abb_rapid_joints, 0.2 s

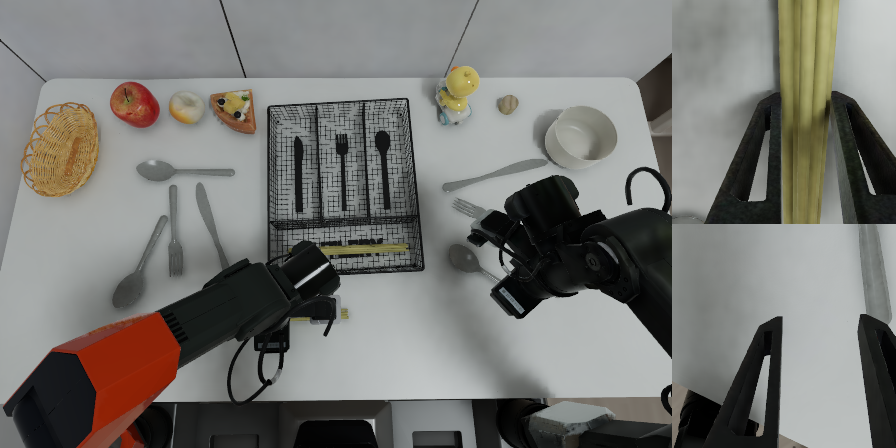R joints 19 96 -78 71 0 -21, 220 -266 97, 0 0 -100, 63 -78 0, 26. L joints -54 114 -81 57 2 35, 186 89 18, -1 2 -100, -100 -2 1, 16. Camera 147 1 699, 27 -1 -96, -2 -100 1
T_ROB_R: MoveAbsJ [18.6,95.6,-78.3,70.6,-0.5,-20.6], vmax, fine, tool0;
T_ROB_R: g_MoveTo 25.9;
T_ROB_L: MoveAbsJ [-53.9,114.4,-81.0,57.2,2.4,34.5], vmax, fine, tool0;
T_ROB_L: g_MoveTo 16.4;

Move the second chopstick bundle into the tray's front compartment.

T_ROB_L: MoveAbsJ [-53.9,113.4,-81.8,57.4,2.3,34.5], vmax, fine, tool0;
T_ROB_L: g_MoveTo 10.5;
